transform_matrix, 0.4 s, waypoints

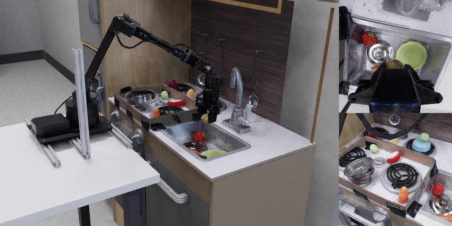R 317 -228 68, 1 0 -100, 19 -98 0, 31. Camera -386 -1137 558, 49 78 -39, 85 -53 0
matrix: 0.982 0.187 0.011 0.317 0.187 -0.982 -0.001 -0.228 0.010 0.003 -1.000 0.068; gripper: 0.031

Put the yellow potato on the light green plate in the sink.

matrix: 0.996 0.093 -0.002 0.318 0.093 -0.996 -0.001 -0.254 -0.002 0.001 -1.000 0.002; gripper: 0.000
